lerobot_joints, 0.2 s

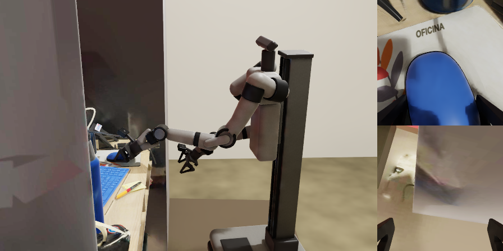R joints 43 21 8 -126 -3 34 -1, 388 -283 -179, 71 -16 -69, 0 -97 23, 89. L joints -18 -6 -16 -79 -2 41 -12, 702 -8 19, 73 -38 -57, -47 -89 0, 64. Torso joints 520. Base. Camera 636 1795 821, -13 -93 -34, -99 14 0
{"right_j1.pos": 43.2, "right_j2.pos": 20.9, "right_j3.pos": 7.6, "right_j4.pos": -125.9, "right_j5.pos": -3.3, "right_j6.pos": 33.7, "right_j7.pos": -0.9, "right_grip.pos": 99, "left_j1.pos": -18.1, "left_j2.pos": -6.2, "left_j3.pos": -15.6, "left_j4.pos": -78.8, "left_j5.pos": -1.9, "left_j6.pos": 41.3, "left_j7.pos": -11.6, "left_grip.pos": 72, "t1.pos": 520.0, "forward.pos": 0.0, "left.pos": 0.0, "turn_left.pos": 0.0}

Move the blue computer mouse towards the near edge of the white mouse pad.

{"right_j1.pos": 43.2, "right_j2.pos": 20.9, "right_j3.pos": 7.6, "right_j4.pos": -125.9, "right_j5.pos": -3.3, "right_j6.pos": 33.7, "right_j7.pos": -0.9, "right_grip.pos": 99, "left_j1.pos": -18.1, "left_j2.pos": -6.2, "left_j3.pos": -15.3, "left_j4.pos": -78.8, "left_j5.pos": -1.9, "left_j6.pos": 41.3, "left_j7.pos": -11.6, "left_grip.pos": 57, "t1.pos": 520.0, "forward.pos": -0.1, "left.pos": 0.0, "turn_left.pos": 0.0}
